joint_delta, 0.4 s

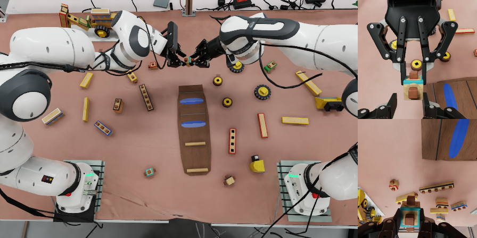R joints 19 25 21 -110 61 149 76, 515 -9 206, 0 73 -69, -100 1 1, 31. L joints -13 25 -26 -110 -50 151 95, 521 31 203, 1 -67 -75, -100 0 -2, 44. Camera -49 27 1057, 31 3 -95, 0 -100 -3

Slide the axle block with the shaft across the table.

R501501501499503504497469 L524456497478495463500500
